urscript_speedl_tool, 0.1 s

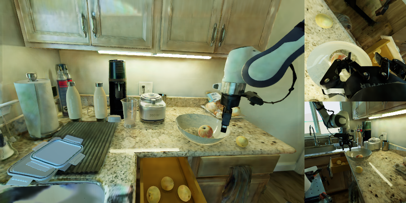R 351 286 514, 3 100 -2, -52 0 -85, 70. Camera 439, 2 32 95, 100 -5 0

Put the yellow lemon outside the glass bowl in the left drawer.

speedl(in_tool([0.184, -0.179, 0.022, 0.00, -0.01, -0.76]), a=5)
rq_move(39)
